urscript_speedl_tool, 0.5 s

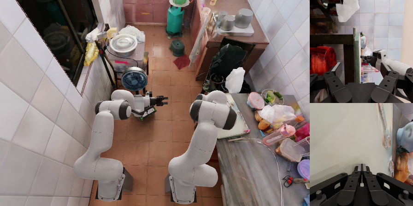R 574 1211 655, 73 68 7, 68 -73 4, 1. L 130 1221 751, 100 0 6, 0 -100 0, 75. Camera 1259, 1 86 51, 100 -2 0

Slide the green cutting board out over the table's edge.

speedl(in_tool([-0.004, 0.014, 0.018, 0.05, -0.01, 0.01]), a=5) # right
rq_move(255) # right
speedl(in_tool([0.000, 0.000, 0.000, 0.00, 0.00, 0.00]), a=5) # left
rq_move(30) # left
